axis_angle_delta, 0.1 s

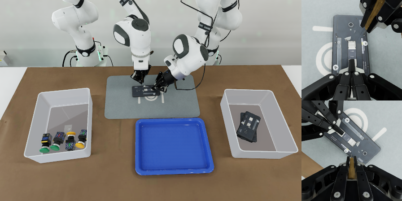R 337 -47 59, -1 0 -100, 72 -70 0, 11. L 361 22 25, -6 -61 -79, -99 -4 11, 0. Camera 1037 -33 853, -58 3 -81, 3 100 2

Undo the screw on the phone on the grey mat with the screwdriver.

right position: -0.2 -0.4 1.0; rotation: 0.66 0.24 -0.71 3.2; gripper: 0.0
